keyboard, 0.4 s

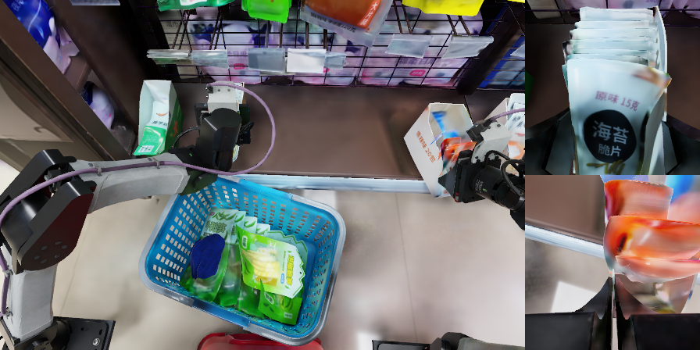R 382 621 304, -22 64 73, 97 8 23, 2. L -108 619 475, 0 29 96, 100 4 -1, 67. Camera 710, -3 89 46, 100 3 0

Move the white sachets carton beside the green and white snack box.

R> a47 f1 w13 e1 x1 L> a46 f2 w6 q1 x4
